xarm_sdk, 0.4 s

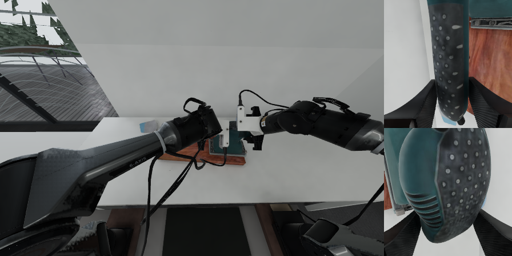R 336 -195 181, 54 3 -84, 84 -6 54, 65. L 344 10 188, 64 -4 -77, -77 1 -64, 37. Camera 32 55 526, 68 -3 -73, -2 -100 2
right.set_servo_cartesian([336.5, -194.6, 180.7, 147.4, -3.0, 88.1])
right.set_gripper_position(601)
left.set_servo_cartesian([343.9, 9.6, 188.4, -140.4, -1.5, -92.1])
left.set_gripper_position(340)

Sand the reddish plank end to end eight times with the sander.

right.set_servo_cartesian([339.1, -192.0, 178.5, 147.8, -3.4, 88.1])
right.set_gripper_position(224)
left.set_servo_cartesian([348.6, 18.6, 190.4, -139.0, 1.1, -90.2])
left.set_gripper_position(0)
